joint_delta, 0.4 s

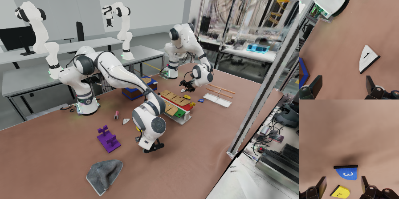R joints 13 48 -4 -80 16 100 20, 569 -365 44, -52 15 -84, -28 -96 1, 66. L joints -52 37 28 -109 -26 91 -127, 333 306 72, -76 11 -64, 59 52 -61, 78. Camera 1050 -716 775, -63 52 -58, 64 77 0

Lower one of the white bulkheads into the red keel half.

R506498502473494530480501 L443589576545514412129499
